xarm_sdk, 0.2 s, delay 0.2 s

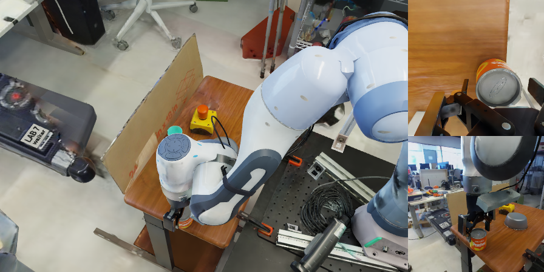R 497 232 48, 0 -1 -100, -6 100 -1, 88. Camera 233 574 1013, 29 -51 -81, -87 -50 0
arm.set_servo_cartesian([496.7, 232.1, 47.7, -179.1, -0.1, -176.8])
arm.set_gripper_position(850)

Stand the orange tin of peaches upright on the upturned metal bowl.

arm.set_servo_cartesian([501.0, 231.8, 33.8, -180.3, -0.2, -175.3])
arm.set_gripper_position(847)
